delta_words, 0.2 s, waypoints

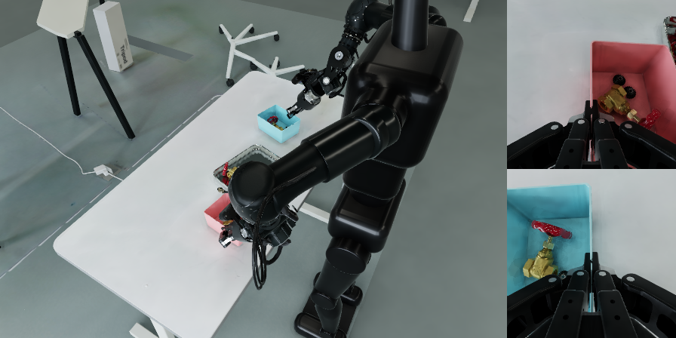R 127 899 1208, -42 82 39, 75 8 65, 3. L -98 900 660, -50 71 50, 64 -8 76, 3. Camera 956, -1 70 71, 100 2 0

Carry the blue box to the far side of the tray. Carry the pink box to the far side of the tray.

R left 10 up 22 away 2 tipaway 0 close 3 L left 13 up 30 away 11 tipaway 1 tipleft 1 close 3
